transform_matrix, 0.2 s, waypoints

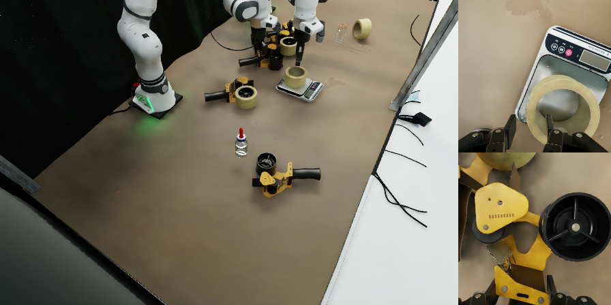R 265 -6 60, 3 5 -100, 83 -55 0, 59. L 498 -49 120, 0 1 -100, 35 -94 -1, 41. Camera 851 -1134 867, -37 48 -80, 84 54 -6
right matrix: 0.553 0.833 0.031 0.265 0.831 -0.554 0.052 -0.006 0.060 -0.003 -0.998 0.060; gripper: 0.059
left matrix: 0.936 0.351 -0.001 0.498 0.351 -0.936 0.005 -0.049 0.001 -0.005 -1.000 0.120; gripper: 0.041

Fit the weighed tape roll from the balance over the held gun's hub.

right matrix: 0.548 0.833 0.081 0.265 0.823 -0.554 0.124 -0.006 0.148 -0.001 -0.989 0.059; gripper: 0.019
left matrix: 0.936 0.353 -0.008 0.496 0.353 -0.936 -0.002 -0.047 -0.008 -0.001 -1.000 0.090; gripper: 0.040
